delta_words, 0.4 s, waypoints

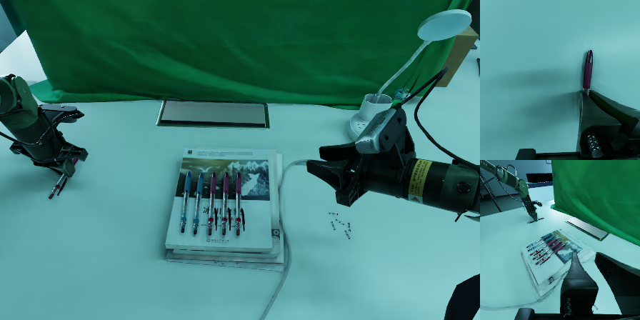R 147 347 329, -71 39 59, 64 1 77, 35. L -359 509 428, 2 99 13, 99 -1 -11, 8. Camera 518, 3 73 68, 100 -4 0

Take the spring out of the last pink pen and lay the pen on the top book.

R right 0 tipaway 0 open 1 L right 14 up 81 near 10 tipaway 5 cw 18 tipleft 3 close 8
